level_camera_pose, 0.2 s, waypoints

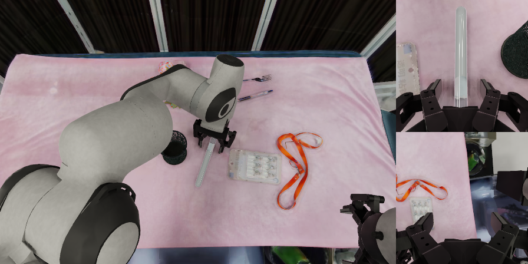R 277 539 -13, 0 100 1, -15 1 -99, 85. L 27 828 262, -13 91 -39, -95 0 33, 58. Camera 850, -2 94 35, 100 2 0
R569635247500600501485501401085 L507707315487591461405500533058

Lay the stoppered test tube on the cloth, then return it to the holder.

L506707315487591461405500533018
